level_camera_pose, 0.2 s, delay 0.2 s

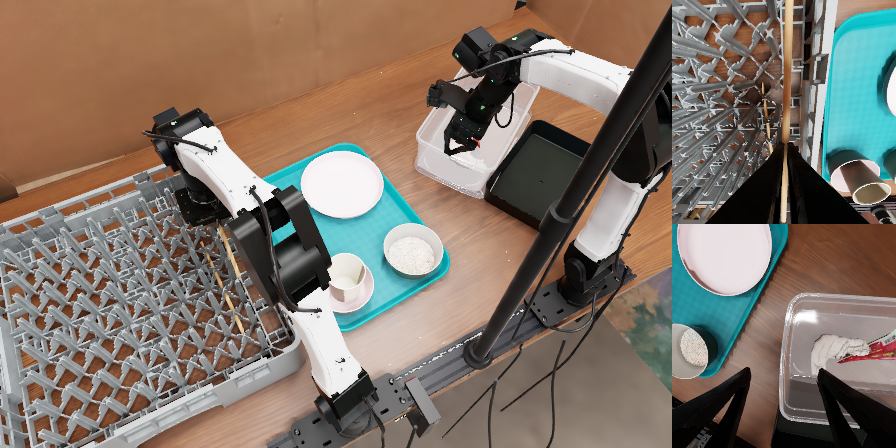R 247 788 707, -23 97 8, 45 3 89, 65. L -216 792 508, -1 100 4, 91 -1 42, 6. Camera 941, 0 84 54, 100 0 0
R562697427477597508545503589065 L446698377499600504591499542006

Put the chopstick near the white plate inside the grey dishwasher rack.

R556695419477597511546501589077 L435698367498600504590500544000
